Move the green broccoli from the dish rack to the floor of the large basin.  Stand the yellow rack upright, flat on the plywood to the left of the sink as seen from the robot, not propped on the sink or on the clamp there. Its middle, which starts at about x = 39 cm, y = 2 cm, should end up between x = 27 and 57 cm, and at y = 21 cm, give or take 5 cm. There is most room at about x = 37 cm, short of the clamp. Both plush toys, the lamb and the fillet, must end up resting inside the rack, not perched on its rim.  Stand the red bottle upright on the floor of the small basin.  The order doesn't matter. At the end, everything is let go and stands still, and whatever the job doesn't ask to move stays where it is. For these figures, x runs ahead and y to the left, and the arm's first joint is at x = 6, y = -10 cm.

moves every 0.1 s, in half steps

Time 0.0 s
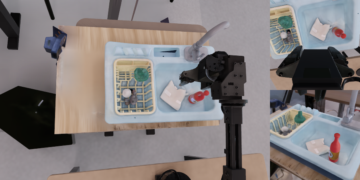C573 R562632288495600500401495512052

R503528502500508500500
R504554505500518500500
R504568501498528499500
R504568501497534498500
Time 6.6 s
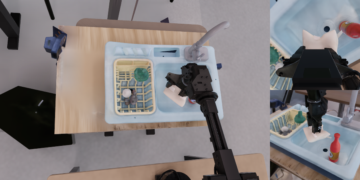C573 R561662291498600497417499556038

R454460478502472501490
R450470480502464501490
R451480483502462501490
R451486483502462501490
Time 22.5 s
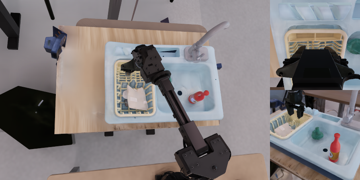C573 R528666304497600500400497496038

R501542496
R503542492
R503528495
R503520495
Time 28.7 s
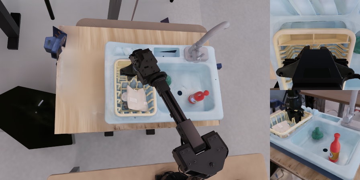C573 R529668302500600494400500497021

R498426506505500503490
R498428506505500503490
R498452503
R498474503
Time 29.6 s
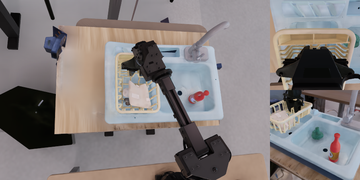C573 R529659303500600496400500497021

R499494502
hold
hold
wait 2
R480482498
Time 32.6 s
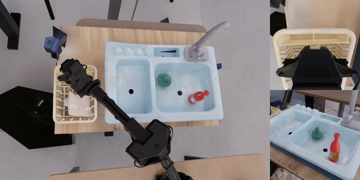C573 R483678297497600503400497495021

R503524499
R503522499
R503526499
R504524501
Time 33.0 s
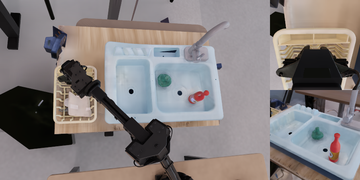C573 R483680297497600503400497495021

R506520499501500498516
R504514498501500498516
R506512499499500497513
R503510499
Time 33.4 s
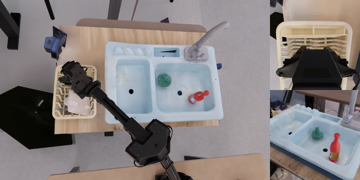C573 R483681297496600503400497495035

R503512499
R503510499
R503508499
R503506499
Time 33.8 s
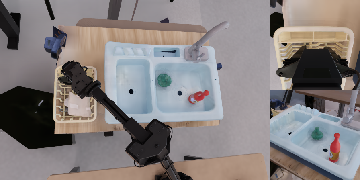C573 R483681297497600504400497495035

R503506499
R500504500
hold
hold
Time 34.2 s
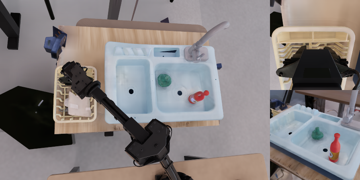C573 R483682297497600503400498495035

hold
hold
R503472499
R507444497
R522436493
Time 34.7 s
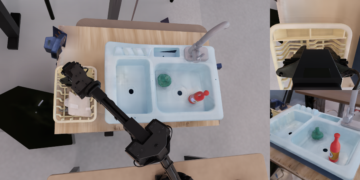C573 R485678295499600501400499495035

R535432492
R548434490
R561448489
R569458492
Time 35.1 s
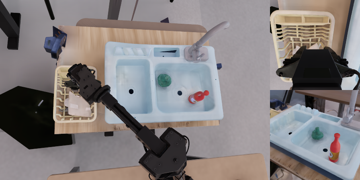C573 R491670290499600501400500492035

R574458495
R579460502501506503500
R581464503501506503500
R579468502501506503500
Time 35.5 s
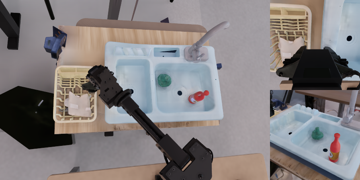C573 R504664288500600500400500491035

R580468500502506504500
R580470500502506504500
R582470501501506503500
R582472501501506503500
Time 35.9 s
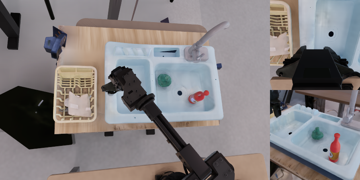C573 R517660287501600501400501491035

R582474501501506503500
R582476501501506503500
R582476501501508503500
R584478498499508502500
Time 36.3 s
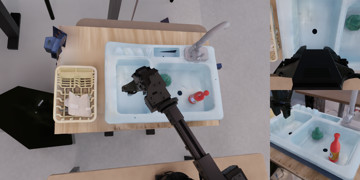C573 R531656286500600501400500490035

R584478498498508503500
R585478501498508503500
R585480501501508503500
R585482501499508502500
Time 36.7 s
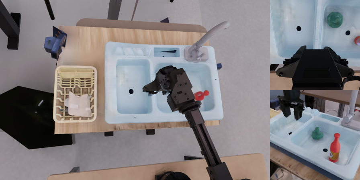C573 R545653286500600500400500490035

R583482499499508502500
R585482501501508503500
R585482501501508503500
R585486501499510502500
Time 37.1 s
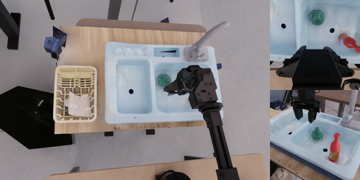C573 R559651286500600498400500490035

R585486501499508502500
R585488503501508503500
R581488505502508501500
R557492503502508501500
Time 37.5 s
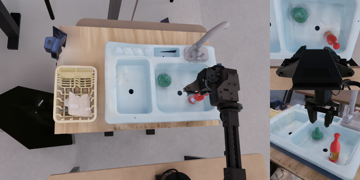C573 R573649287500600498400500492035

R549494503502508501500
R547498503
R548500504501506503500
R533500501501506503500
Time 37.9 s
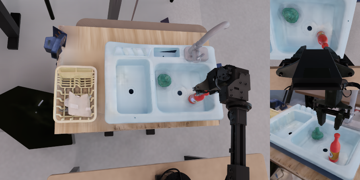C573 R579649287500600498400500492035

R528502502501506503500
R528504502
R528504502
R525504503
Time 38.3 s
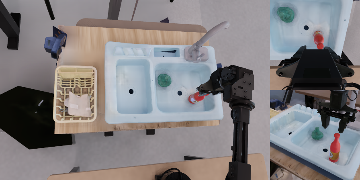C573 R582650287500600496400499492035

R520502502
R519506501
R518508503
R516510501
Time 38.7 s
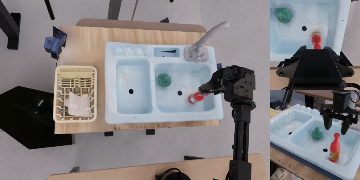C573 R583651288500600497400500492035

R513506499
R512502501
R510502500
R510502500
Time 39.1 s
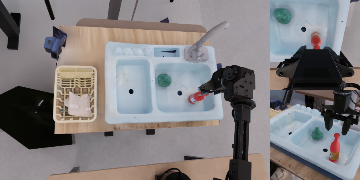C573 R584652288500600497400500492035

R511498498
R511500498
R508500498
R504498501
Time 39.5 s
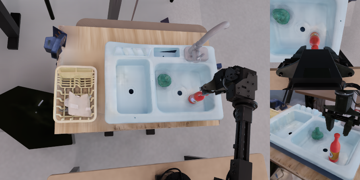C573 R585652288499600498400499493035

hold
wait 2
R498518499
R497536501
R496540499
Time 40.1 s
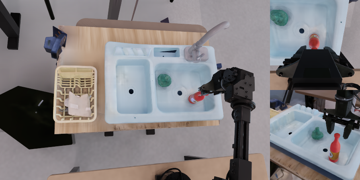C573 R585655289499600499400499494035

R496534499
R497522498
R497516498
R497508498498500499465
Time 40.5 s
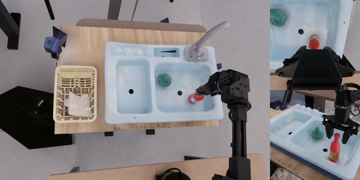C573 R585659289499600499400499494029

R497504498498500499465
R497504498500500500478
R496502499500500500486
R496502499497500501487
R498502499498500499487
R496488499
R496474499
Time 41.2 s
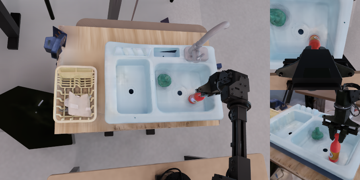C573 R585659288499600498400499494014

R494448501
R496430502
R497422505
R496420502
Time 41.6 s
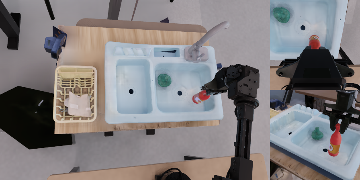C573 R585649288498600495400498494014

R498446503
R498476503
R497490501
R497492501
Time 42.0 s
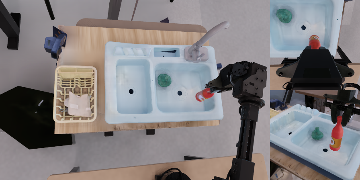C573 R585645288499600496400498494014

R497492501
R497494501
R497494501
hold
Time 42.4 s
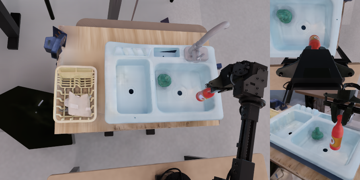C573 R585644288499600497400498495014

hold
hold
hold
R473494508
R445488516
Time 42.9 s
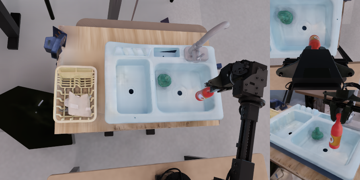C573 R583643289499600497400498497014

R427488520
R424492522499494502490
R425496521
R425496521
